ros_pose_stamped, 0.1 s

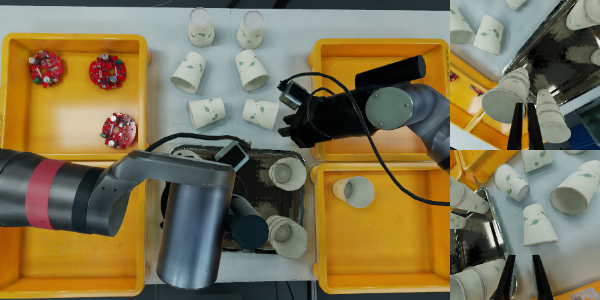R 391 -156 81, 0 56 -83, 83 -46 -31, 23. L 267 50 166, 9 8 -99, -76 -63 -13, 4. Camera 293 8 691, 7 -3 -100, -1 -100 3
right_pose: {position: {x: 0.3910, y: -0.1561, z: 0.0807}, orientation: {x: -0.843, y: -0.452, z: -0.136, w: 0.258}}
right_gripper: {position: 0.0229}
left_pose: {position: {x: 0.2666, y: 0.0497, z: 0.1659}, orientation: {x: -0.903, y: 0.424, z: -0.024, w: 0.058}}
left_gripper: {position: 0.0038}

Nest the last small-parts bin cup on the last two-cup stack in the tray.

right_pose: {position: {x: 0.3916, y: -0.1439, z: 0.0625}, orientation: {x: -0.838, y: -0.458, z: -0.138, w: 0.262}}
right_gripper: {position: 0.0240}
left_pose: {position: {x: 0.2662, y: 0.0498, z: 0.1503}, orientation: {x: -0.904, y: 0.424, z: -0.024, w: 0.057}}
left_gripper: {position: 0.0019}
